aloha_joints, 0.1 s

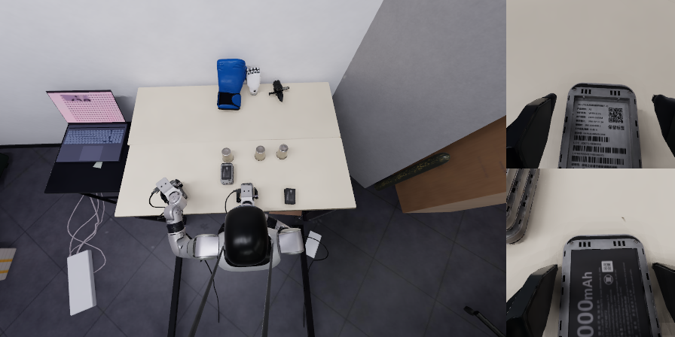R joints -18 -4 52 -14 43 30 -73, 261 4 14, 81 -1 -58, -1 -100 0, 73. L joints -6 41 26 -15 -74 53 52, 282 373 83, 64 50 -59, 62 -78 0, 73. Camera 0 -15 1006, 35 -2 -94, -6 -100 0
[-0.109, 0.720, 0.449, -0.270, -1.295, 0.924, 0.911, 0.89, -0.308, -0.067, 0.916, -0.247, 0.758, 0.528, -1.266, 0.90]

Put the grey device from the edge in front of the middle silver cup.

[-0.109, 0.720, 0.449, -0.270, -1.295, 0.924, 0.911, 0.89, -0.300, -0.072, 0.917, -0.250, 0.747, 0.529, -1.253, 0.63]
